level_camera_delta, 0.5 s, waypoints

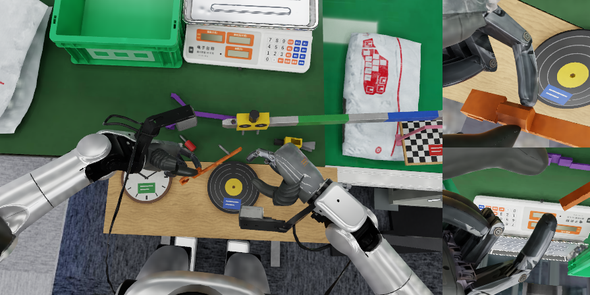R 64 713 104, -53 82 20, -21 -36 91, 33, tips 69 134 110, 68 147 132, 26 100 80, 22 99 84, 8 124 87. L -51 777 111, 81 17 -57, -16 -85 -49, 14, tips 37 -137 103, 22 -133 144, -11 -109 87, -17 -112 85, -26 -133 88. Camera 908, 0 98 20, 100 0 0

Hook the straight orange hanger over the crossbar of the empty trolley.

R480500498517500461499t500500500i500499500 L500498504501500500486t500500500
